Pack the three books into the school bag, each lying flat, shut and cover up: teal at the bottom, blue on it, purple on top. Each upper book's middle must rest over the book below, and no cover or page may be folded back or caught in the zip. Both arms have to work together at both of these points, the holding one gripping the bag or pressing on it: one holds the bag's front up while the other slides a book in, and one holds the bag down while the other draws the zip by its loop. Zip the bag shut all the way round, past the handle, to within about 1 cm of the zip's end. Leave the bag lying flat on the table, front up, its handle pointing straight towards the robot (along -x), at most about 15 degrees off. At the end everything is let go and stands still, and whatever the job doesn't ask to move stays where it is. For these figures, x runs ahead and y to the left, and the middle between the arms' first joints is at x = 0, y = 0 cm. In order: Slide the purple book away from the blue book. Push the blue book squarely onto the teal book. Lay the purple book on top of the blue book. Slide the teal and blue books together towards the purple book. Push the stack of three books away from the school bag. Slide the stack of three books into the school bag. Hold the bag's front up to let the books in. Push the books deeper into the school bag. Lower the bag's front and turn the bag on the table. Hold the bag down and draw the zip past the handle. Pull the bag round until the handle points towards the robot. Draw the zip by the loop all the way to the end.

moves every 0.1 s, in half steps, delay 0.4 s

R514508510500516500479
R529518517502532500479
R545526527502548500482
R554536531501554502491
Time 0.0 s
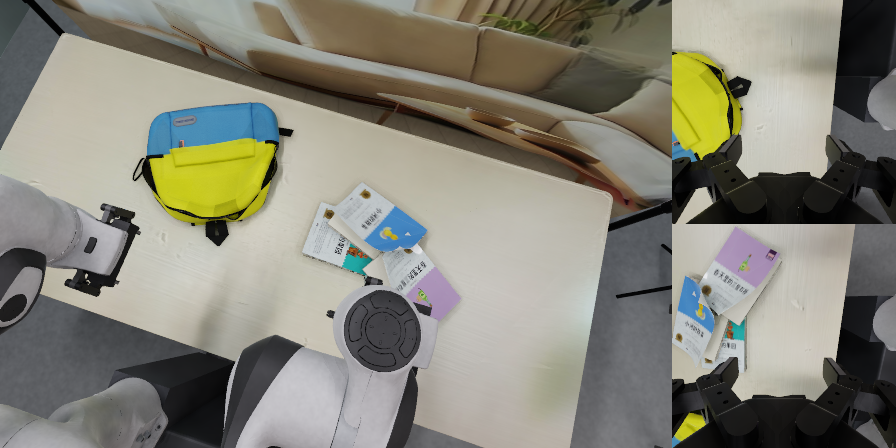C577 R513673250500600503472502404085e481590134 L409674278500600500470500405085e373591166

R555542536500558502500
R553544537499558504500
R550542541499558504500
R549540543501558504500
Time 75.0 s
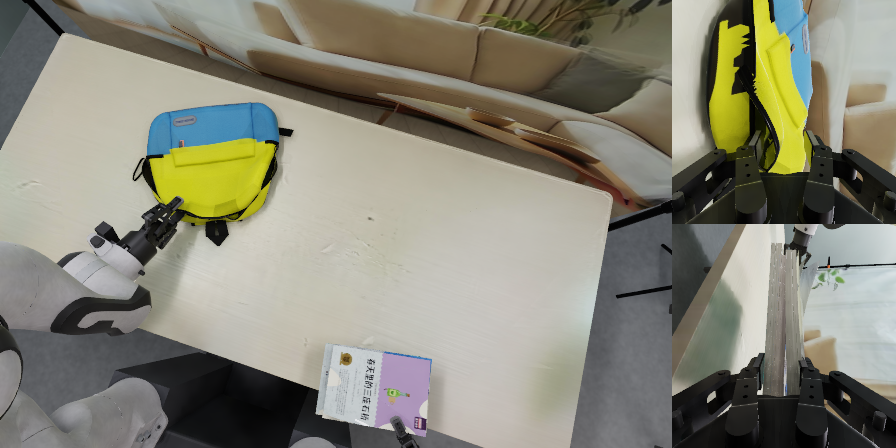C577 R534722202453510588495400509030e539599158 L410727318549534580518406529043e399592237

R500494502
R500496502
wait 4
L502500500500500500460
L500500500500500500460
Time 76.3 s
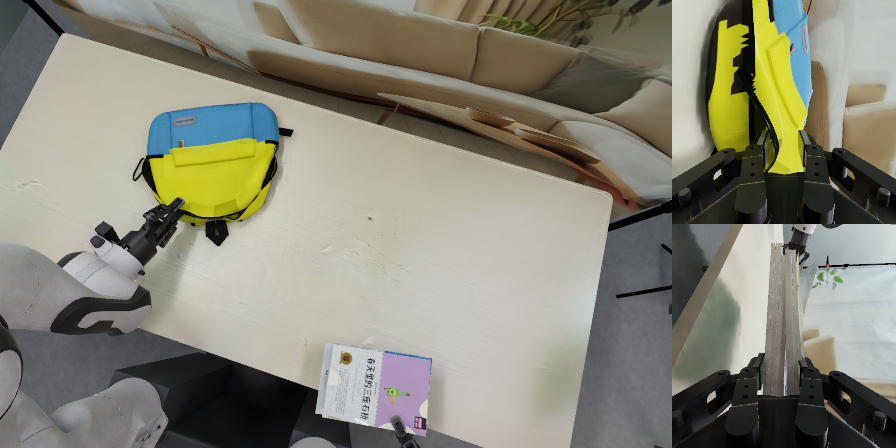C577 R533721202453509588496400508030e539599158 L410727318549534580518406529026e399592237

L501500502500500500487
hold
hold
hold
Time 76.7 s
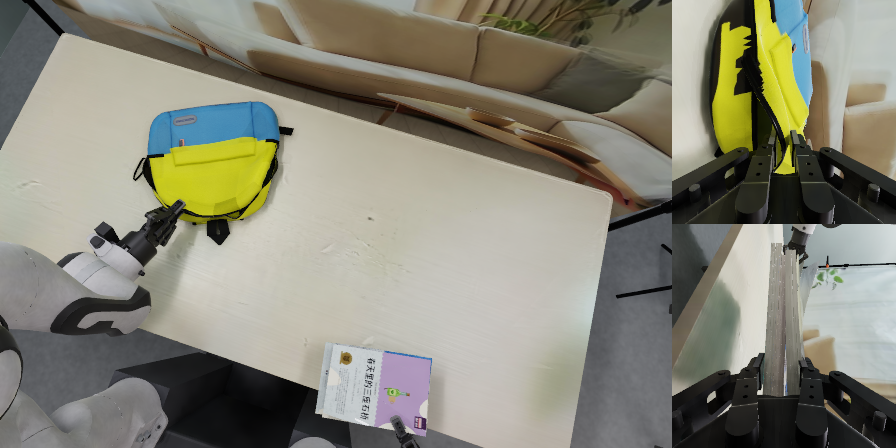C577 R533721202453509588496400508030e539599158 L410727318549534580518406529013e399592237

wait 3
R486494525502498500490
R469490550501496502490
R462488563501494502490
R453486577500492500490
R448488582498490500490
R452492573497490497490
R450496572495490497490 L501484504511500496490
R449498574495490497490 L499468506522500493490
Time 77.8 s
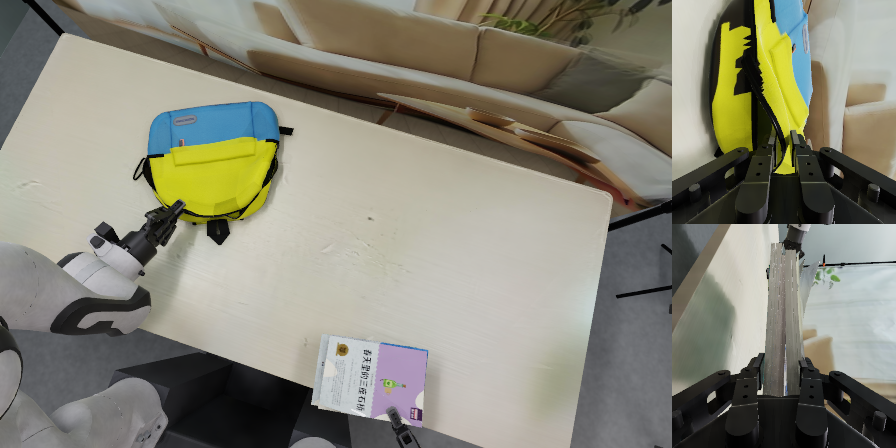C577 R531720208453507588498400506030e538598161 L410727318549534580518406529013e399592237

R455500567493492496490 L497464505527498492490
R452500571492490498490 L489464502529498492490
R450500572492490498490 L485466503529496490490e493514529
R453500567494490499490 L485470503527496492490e493516531
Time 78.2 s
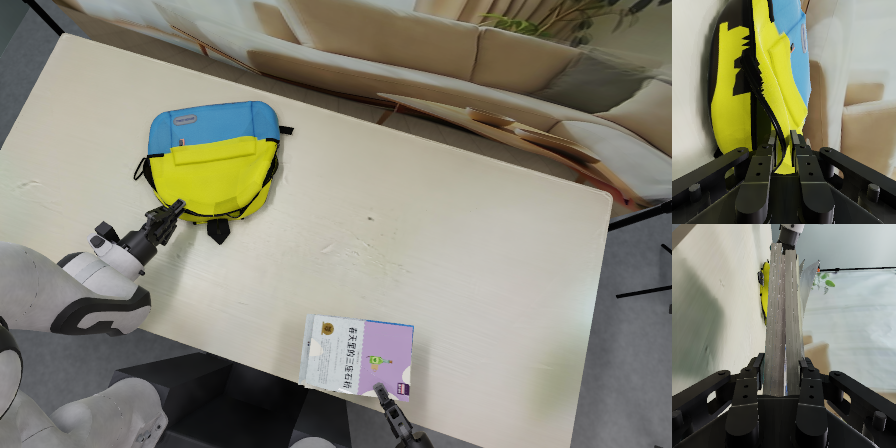C577 R524717220449504586499400504030e536596166 L411726319550532581517405527013e399592237

R449502568495490497490 L486470509529496492490
R444502569495490497490 L487468511529496490490
R449504560493492496490 L491476510527496492490
R438510555493492496490 L492478515524496493490
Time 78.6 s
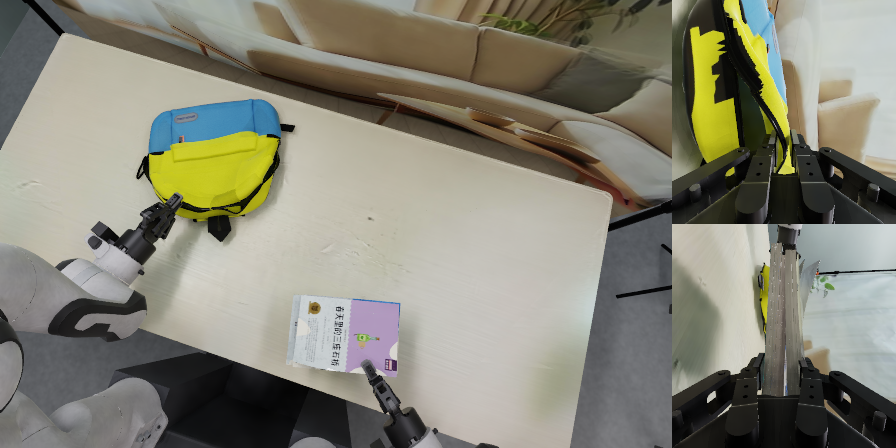C577 R518715231447504585500400504030e533594172 L411718320552517584512401512012e399593239

R428514551493492496490 L491480519526496494490e498528545
R432516543495492497490 L493482521524496495490e492526543
R424518542495492497490 L490480526524496495490
R420522543497492495490 L489480530524496495490
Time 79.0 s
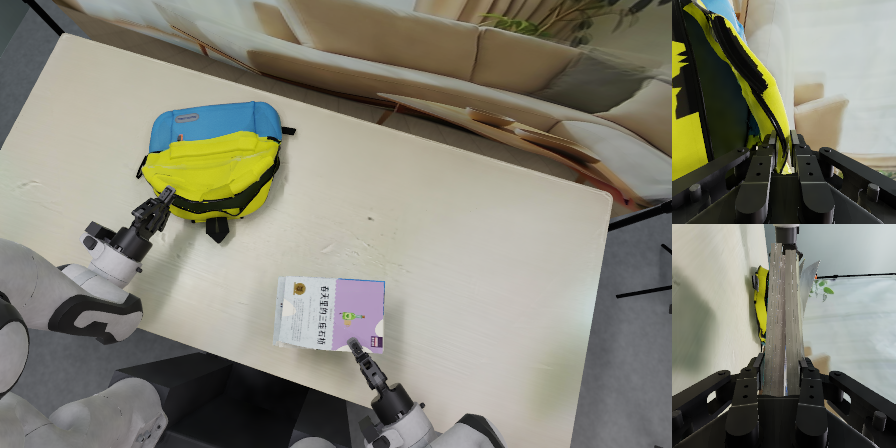C577 R510713242444503583501400504030e530593177 L410712322551501586506400498012e398595243

R425522538498492493490 L491482531524496495490
R418524540499490494490e499512549 L494492523517498498490
R414524541499490496490 L494502517510496500490e485520529
R418526540499492496490 L495506513506496501490e478514522
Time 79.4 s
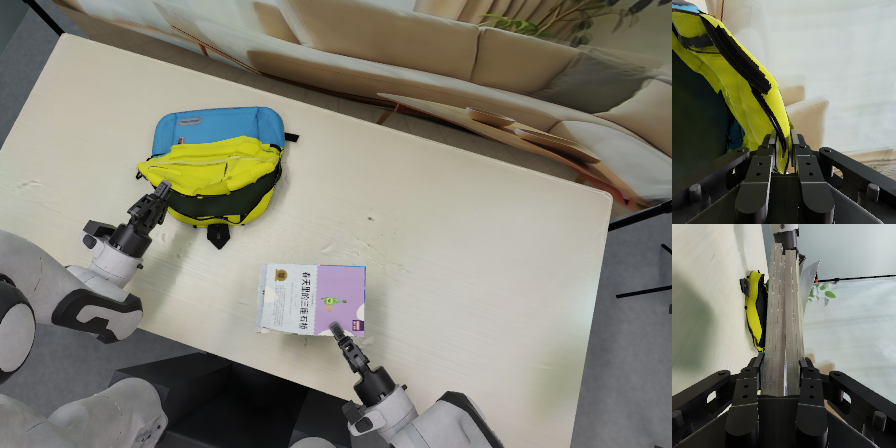C577 R501713249442503582502400506030e528592182 L409706324551489585502401486012e397597247

R414526543499490496490 L493504511506496501490
R411528545501490496490 L494502509506496501490
R418528540500492498490 L496502507
R416528544500492498490 L497502505
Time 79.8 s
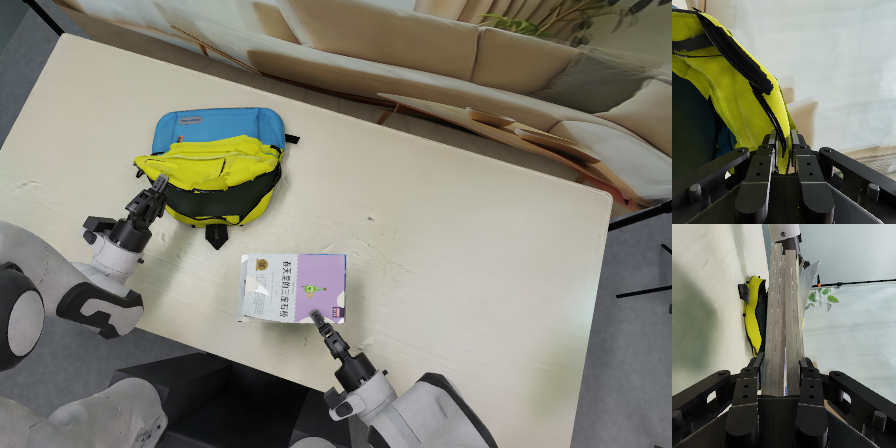C577 R490714255441504580502400506030e525592188 L409704327551483584500402480012e397600250

R413530547500492498490 L497502505e477504511
R419528548500492498490 L497502505e475504510
R414528551500490498490 L497502505
R414526551500490498490 L497500505
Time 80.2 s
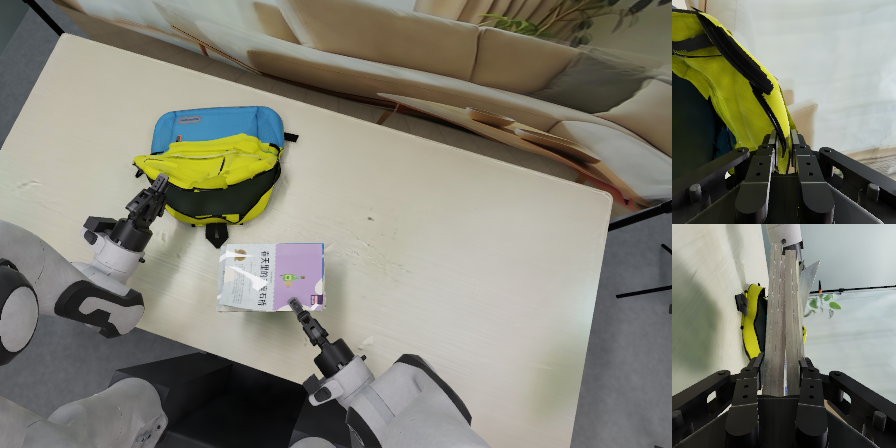C577 R479715261439504579502400506030e523594194 L409705327550482585500402479012e395600250

R418526550500490498490 L497500505
R435522540502492499490 L499500506
R442520536502492499490 L499500506
R449520531500494498490 L499500506e476500505
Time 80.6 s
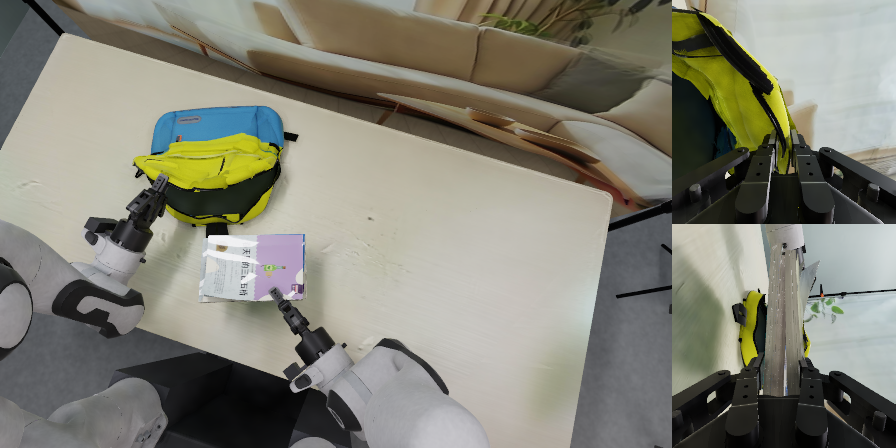C577 R469717267437504578502400507030e523596201 L408705327549482585500402479012e393600251

R452520530500494498490 L499500504e474500504
R452518528500494498490 L499500506
R455516524500492498490 L499498506
R458516523500494498490 L499498506
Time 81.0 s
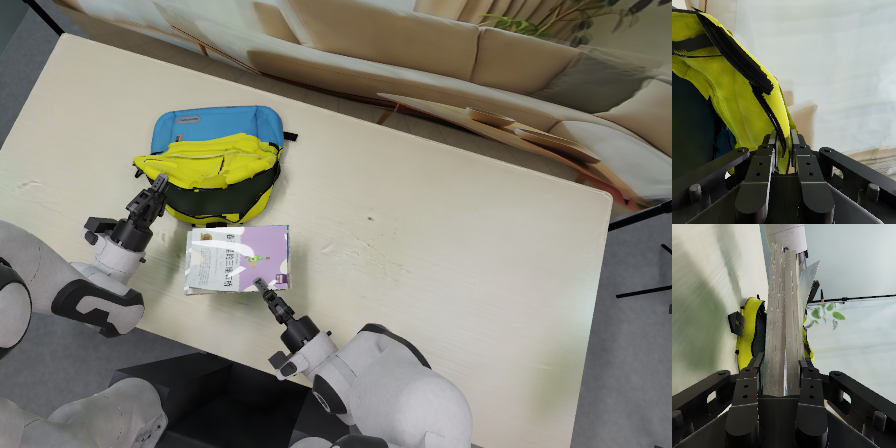C577 R461718272436504576502400506030e523598206 L408705327549481585500402479012e393600251

R460516521500494498490 L501498506
R460514519500494498490 L501498504
R460514519500494498490 L501498504
R465514516501494496490 L499498504
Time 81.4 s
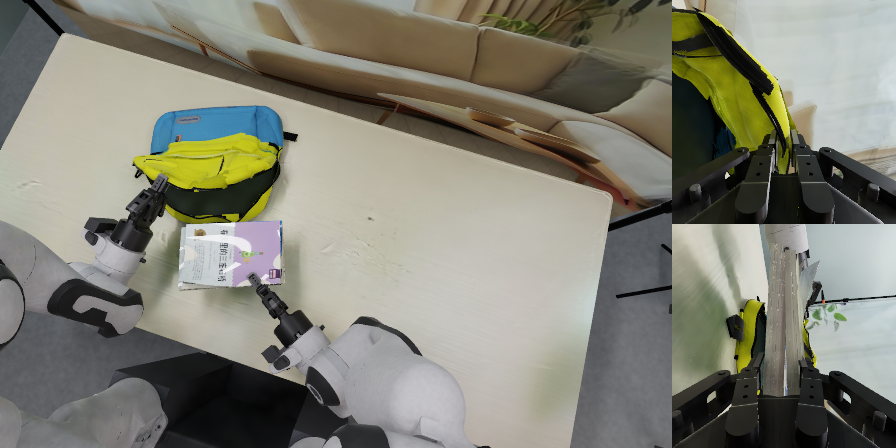C577 R457718274435503576503400507030e523600208 L408705327549481585499402478012e391600252

R470512515501494496490 L499498504e478498499
R472512512501494496490 L499498504e478498499
R477512511 L499498506
R477512509 L501498506
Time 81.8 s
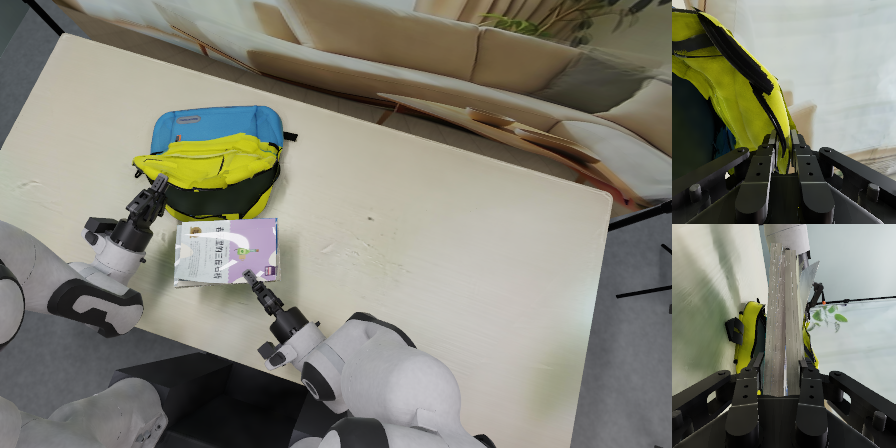C577 R455719276435503576503400507030e523601210 L408705327549481585499402478012e391600252

R477510509 L501498506
R477510509 L501498506
R477510509 L501498506
R477510509 L501498506
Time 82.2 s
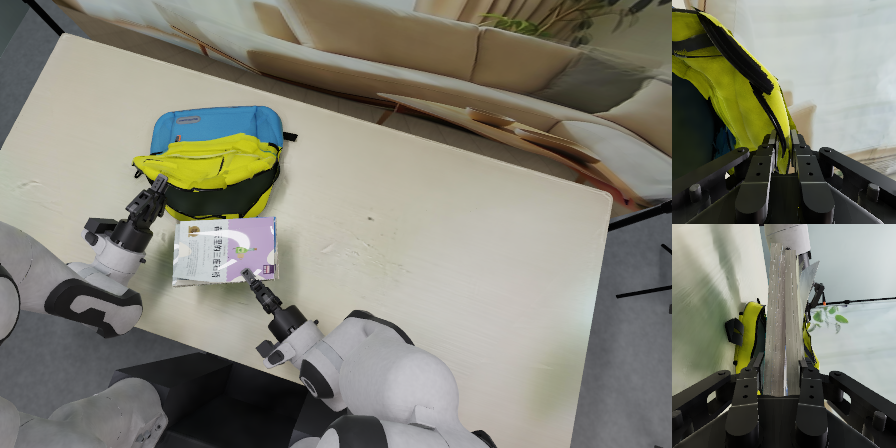C577 R454719276434504575502400507030e523602211 L408705327549480585499402478012e390600252

R477510509 L501498506
R480508507 L501498504
R488506505
R497504503
R501504502
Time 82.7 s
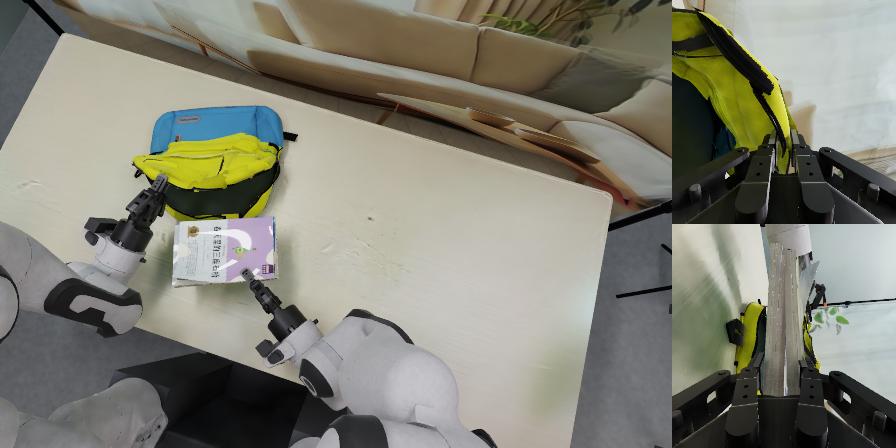C577 R453720276434504575502400507030e523602211 L408705327549480585500403478012e389600252

hold
R504500499
R504500499
R504500499
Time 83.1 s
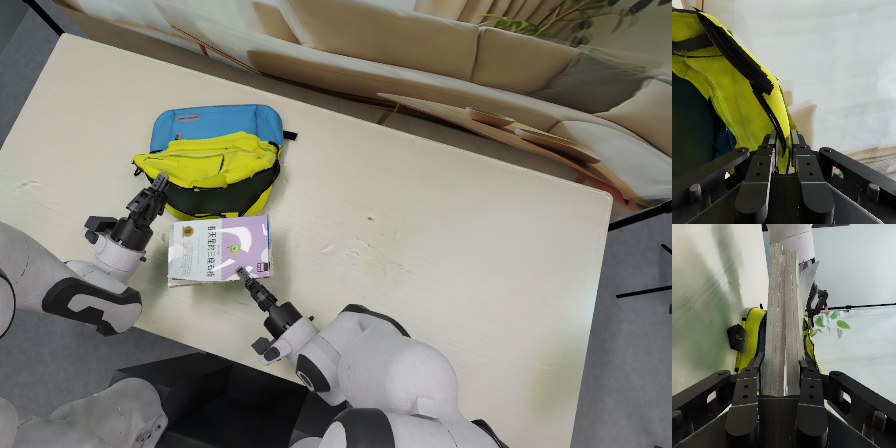C577 R451720277432504574501400507030e524603212 L408705328549480585500403477012e388600252

R504500499
R504500499
R504500499
R504500499
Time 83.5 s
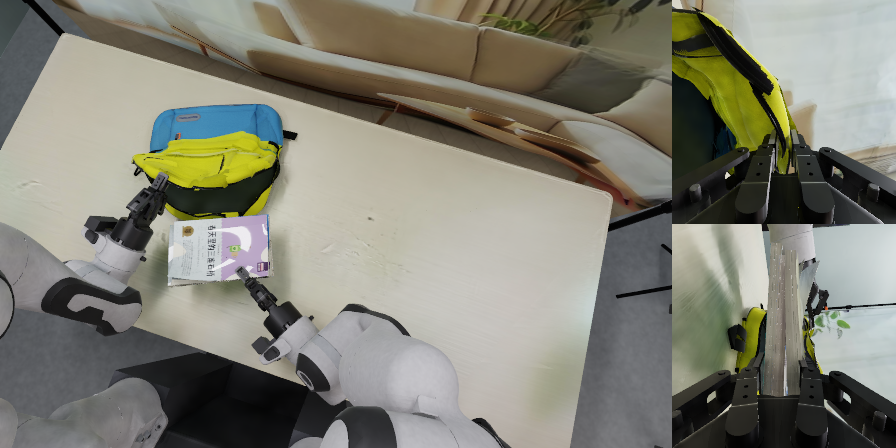C577 R451721278433504574501400507030e525604212 L408705328549481585501403477012e388600252

R504500499
R504498499
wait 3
R499500496
R499500496
R490504524
R484508552
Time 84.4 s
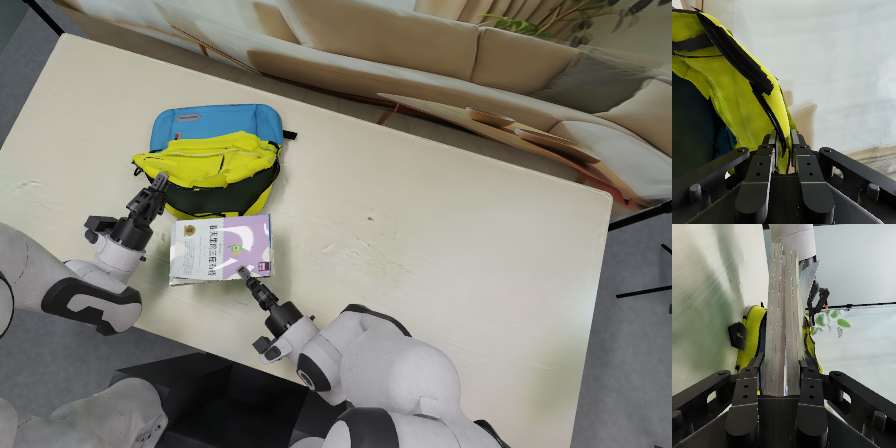C577 R451721278433504574501400507030e525604212 L408705328549481585501403477012e388600252

R478510577501498502490
R469514593
R467518597
R465522596497496503490
R468522593491496504490
R474520591489496504490
R479518588487498503490
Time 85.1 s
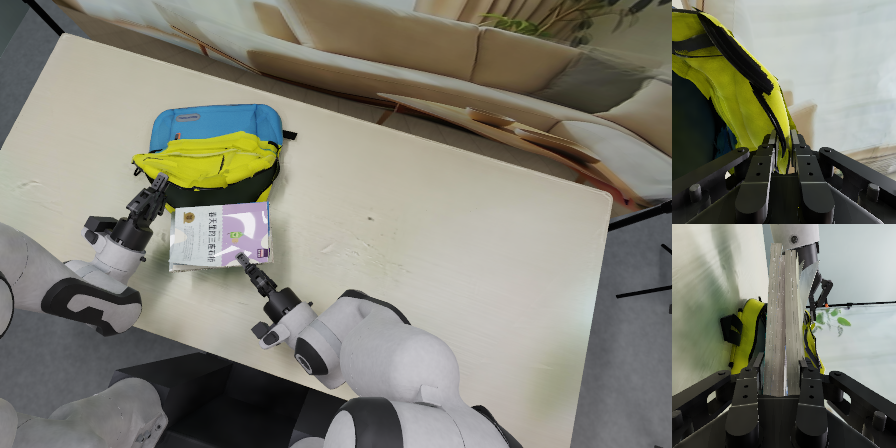C577 R450721287433503574500400505030e526607215 L408705328549481585501403477012e388600252

R484514585485498503490
R484512583483498502490
R483510580483498502490
R483506578481498502490
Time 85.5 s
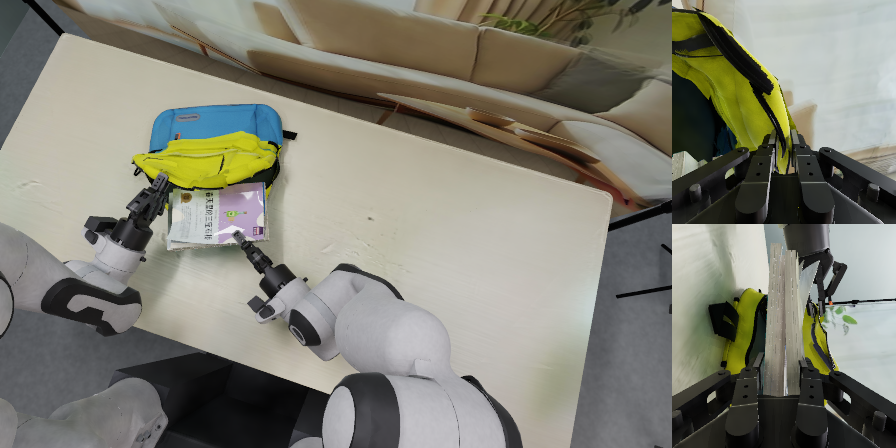C577 R447723300432505574500400507030e526612221 L408705328549481585501403477012e388600252

R484504576477498501490
R484500574475500500490
R484498574473500500490
R483494572473500500490
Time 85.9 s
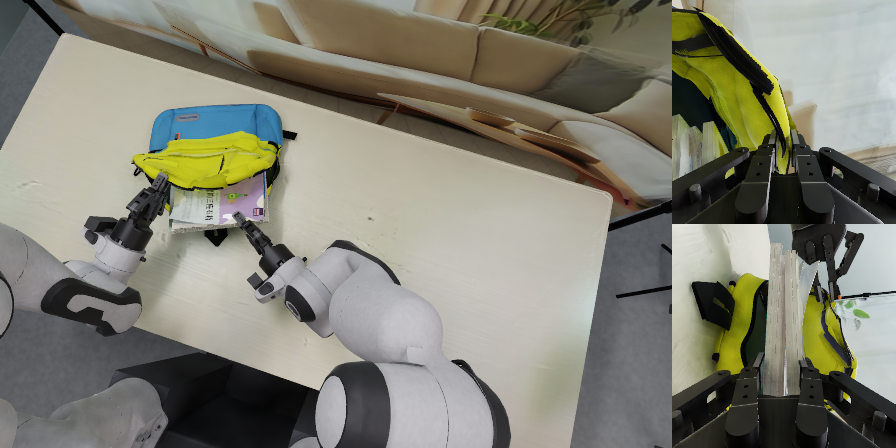C577 R446725311432509573500401513030e524614224 L408705328549481585501403477012e388600252

R485492572473500500490
R482492566475500500490
R480492559475500500490e455496516
R478494550475498500490e457498516
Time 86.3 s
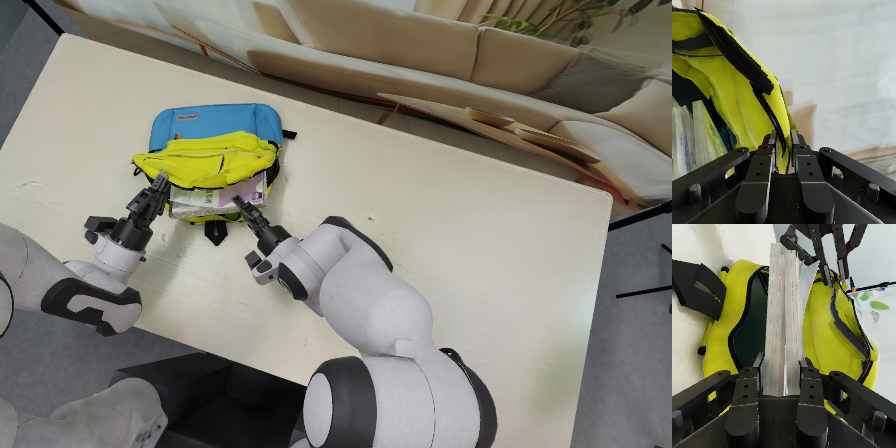C577 R445726320432518571500403524030e520614226 L408705328549481585501403477012e388600252

R477496544478498499490
R479498536484498498490
R484500531488498499490
R486500532490498500490 L504502499
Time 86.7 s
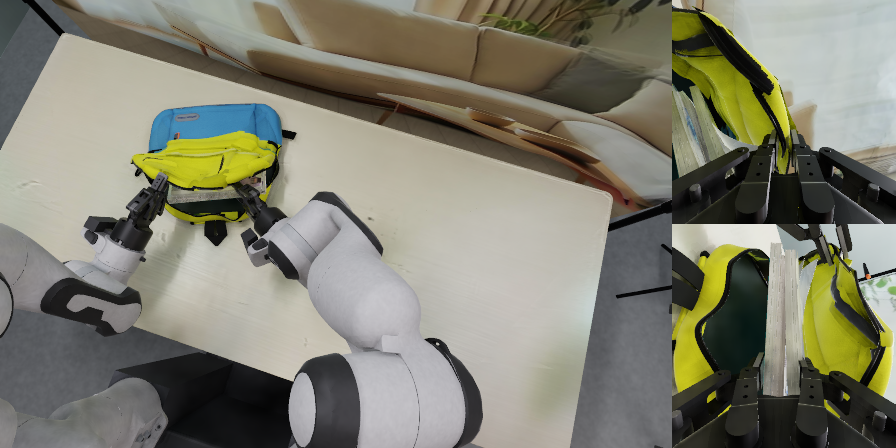C577 R443725329433526569500407536030e517614228 L408705328549481585501403477012e388600252

R488500532492498500490 L504502499
R487500536492498498490 L504502499
R485498536492498498490 L504502499
R485498536492498498490 L504502499
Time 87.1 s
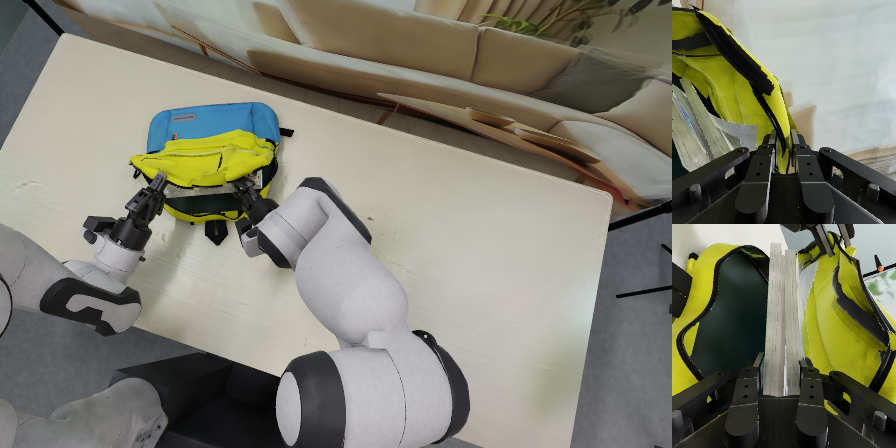C577 R441725331433532567499410543030e514614229 L408704328549481585501403477012e388600251

R487496530 L504502499
R490496526 L504502499
R491498520 L504502499
R491498519 L504502499
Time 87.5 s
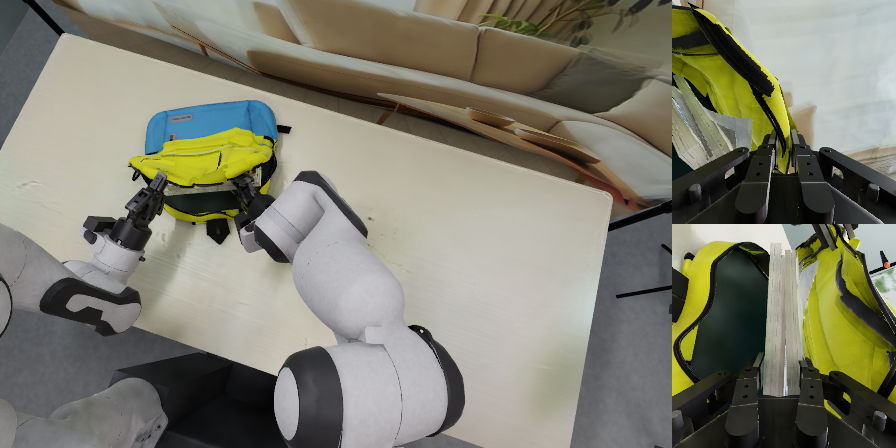C577 R440726333433535565499411546030e513615231 L408704328549481585501403477012e388600251

R491498519 L504502499
R491498519 L504502499
R491498519 L504502499
R491498519 L504502499
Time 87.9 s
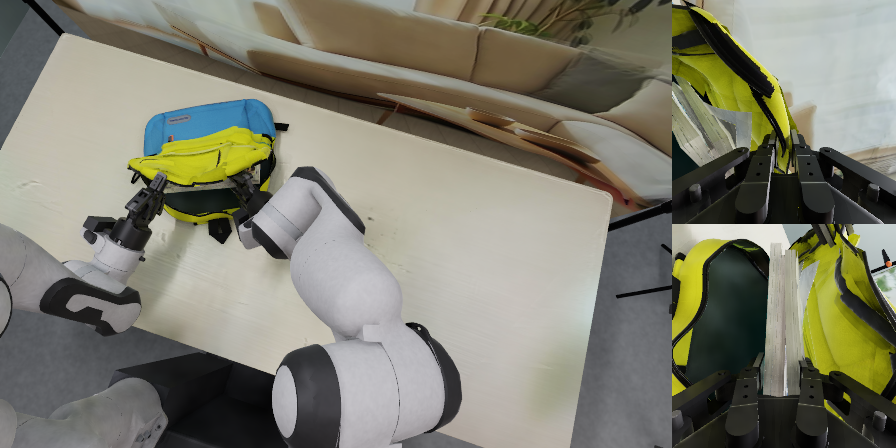C577 R439726335433535565499412547030e512616231 L408704328549481585501403477012e388600251

R491498519 L504502499
R492498517 L504502499
R495498511
R497498505
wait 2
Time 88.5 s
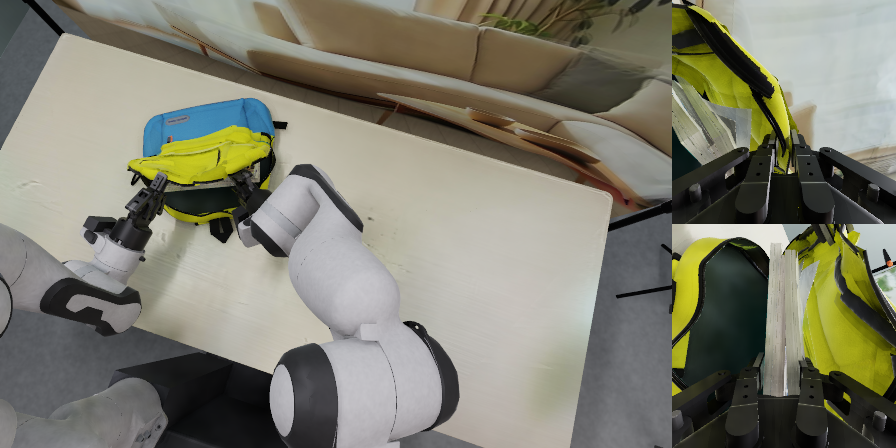C577 R439726336432536564499412547030e512616232 L408704328549481585501403477012e388600251

hold
hold
hold
hold
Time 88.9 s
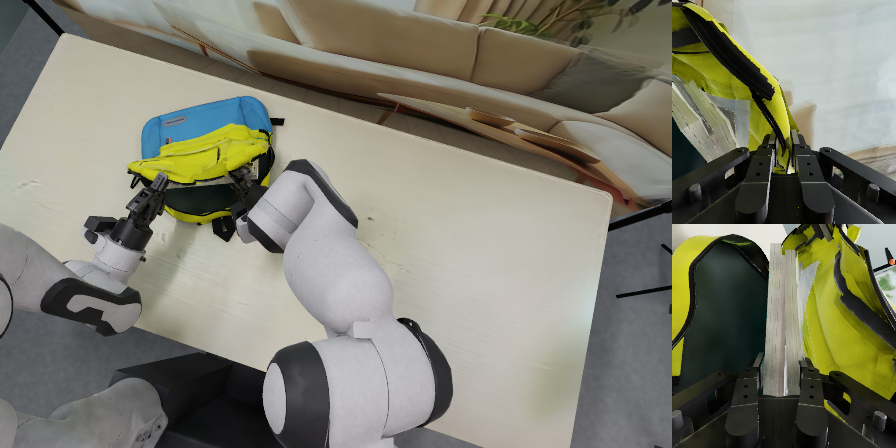C577 R438726337433537564498412548030e510616232 L408704328549481585501403477012e388599251

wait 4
L498488500
L498472500500496500490
L498458501
L498446501500492500490
R500500500502496500490 L491440512500492500490
R499500504500494500490 L487436521500490498490
R499500504 L483446521500492498490
R500502508500496502490 L479450526501492496490
R498504508500496500490 L477454527503492497490
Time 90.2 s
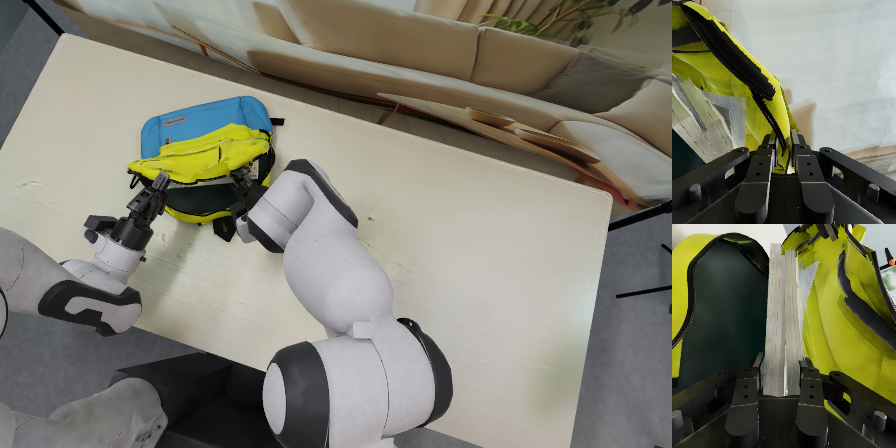C577 R438725337432537564498412548030e510616232 L410703328550482585502403478012e388598249

R498506508502494500490 L476454531505492497490
R498508508 L475454535505492497490
R497508505 L476456533505492497490e480484473
R496510509500494500490 L476458533505492497490e479484475
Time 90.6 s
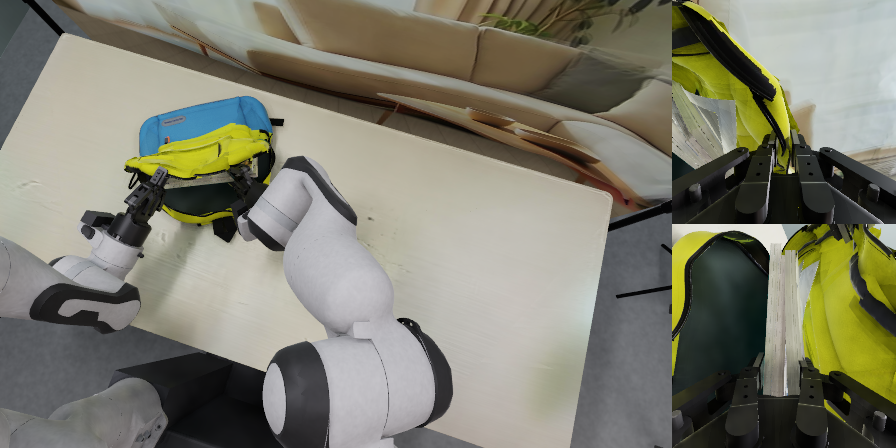C577 R438725338431536562497412548030e510616232 L410700329549483585502402479013e388595244

R493510511500492500490 L475460529505492497490
R492510515500490500490 L475460527507492498490
R492510517500490500490 L476462525507492498490
R492510515500492500490 L476462525506492499490
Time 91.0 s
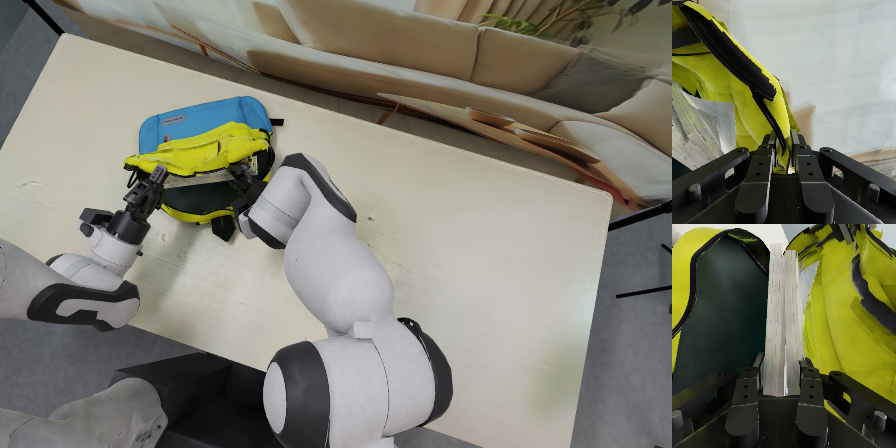C577 R438724339430536561496412548030e510617233 L410699330549483585502402480013e387594243

R491510510 L477462525506492499490
R492510506 L477462525506492499490
R493510504 L478462524507494498490
R495510505 L478462524507494498490
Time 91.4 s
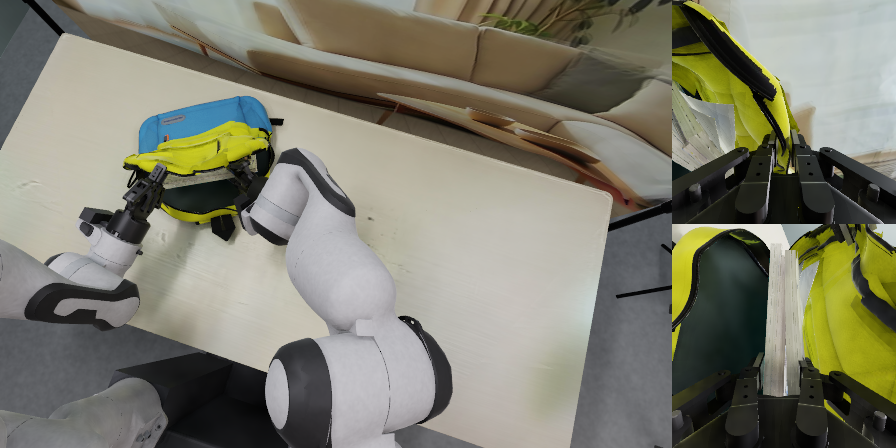C577 R438724340427537557494412548030e510617233 L410699331549484586502402480013e386594243

R495510505 L478462524507494498490
R495510505 L478462524507494498490
R495510505 L478462524507494498490
R495512503 L478464522506494499490
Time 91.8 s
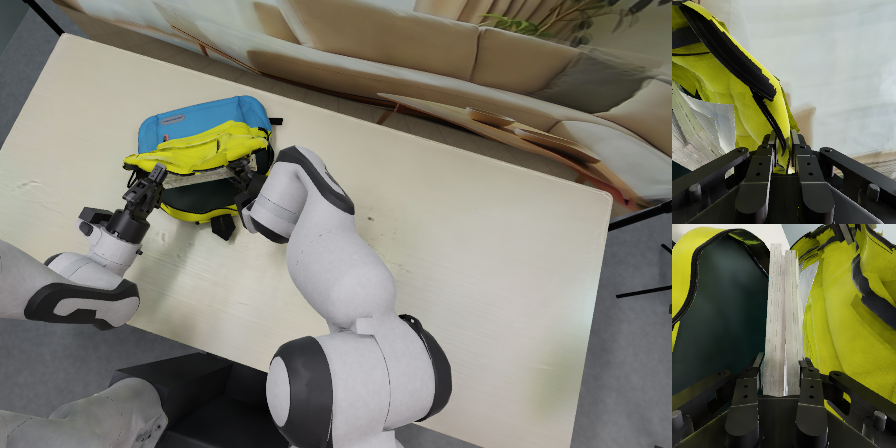C577 R437724340426537557493412548030e510618234 L409699331549484586502402480013e386594243

R498514501 L481468518506494499490
R504514499 L487478511504496499490
R508514500 L492484506
R511514498 L495486505
R511514498 L495486505
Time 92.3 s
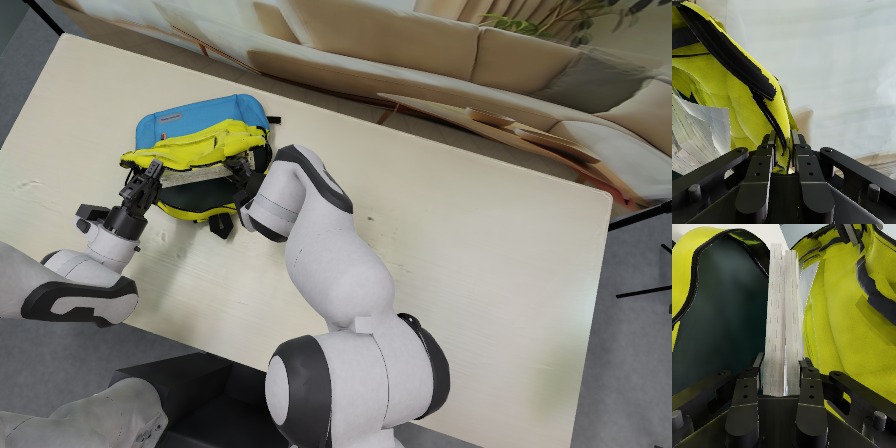C577 R436724341426536556494412547030e510618234 L408696332548482586501402479013e385593242

R511514498 L495486505
R511514498 L495486505
R511514498 L495488505
R511514498 L495488505
R511514498 L495490505
R511512498 L495490503
R511510498 L495488503
R509510498 L495488503
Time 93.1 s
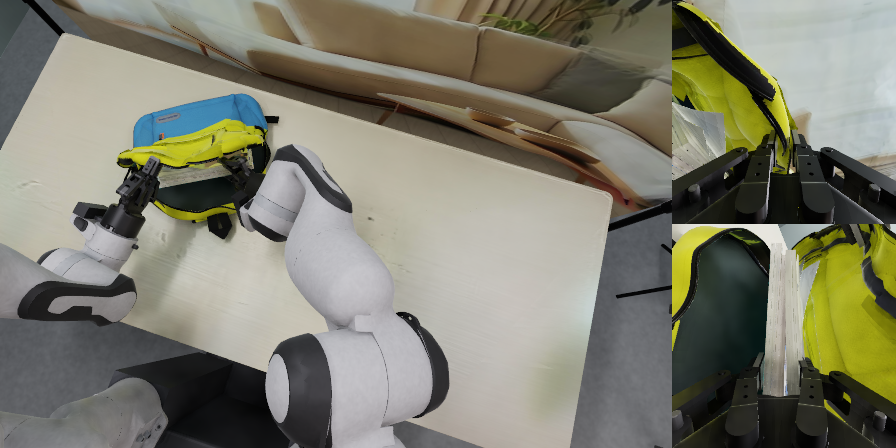C577 R436724341425535556494412547030e510619234 L407695333547482586501402479014e385593241

R507508498 L493488502
R506508499 L493488502
R504506499 L493488504
R504506499 L493488504
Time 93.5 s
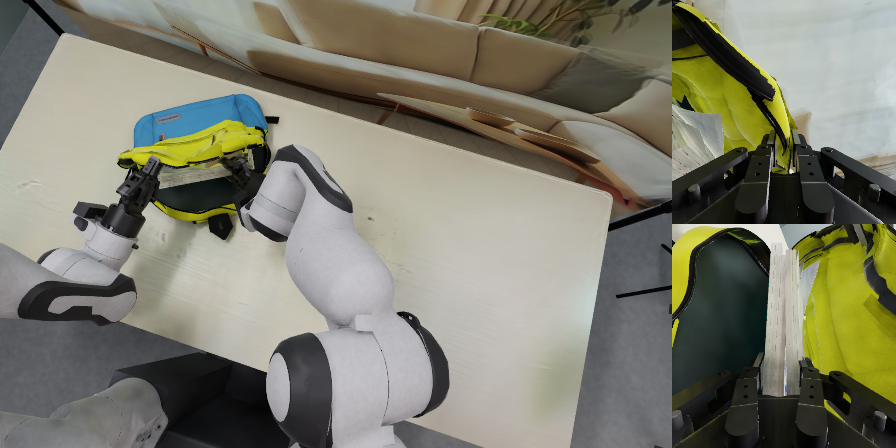C577 R436724341425536556494412547030e510619234 L407695333547482586501402479014e385593241

R504506499 L493488502
R504506499 L493488502
R504506499 L493488502
R504506499 L493488502
R504506499 L493488502
R504506499 L493490502
R504504499 L493490502
R504504499 L494492501
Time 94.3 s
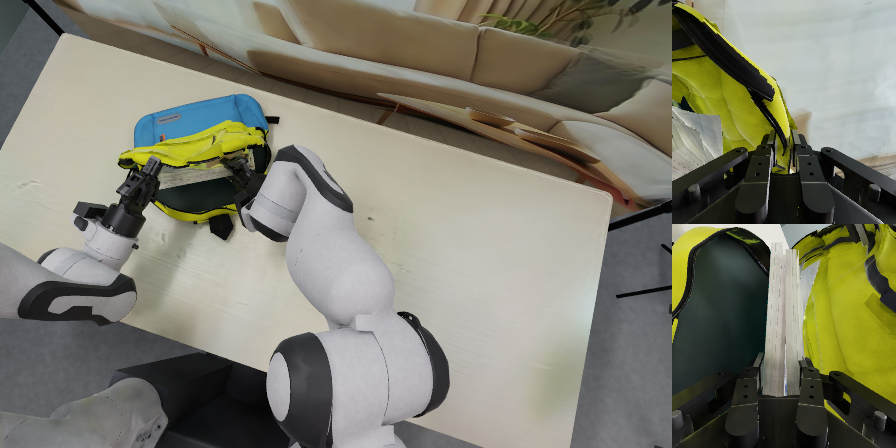C577 R436725341425536556493412547030e510619234 L408695333547482586501402479014e385593241

R502504499 L494494501
R502504499 L494494501
R502502499 L496494501
R502502499 L496494501
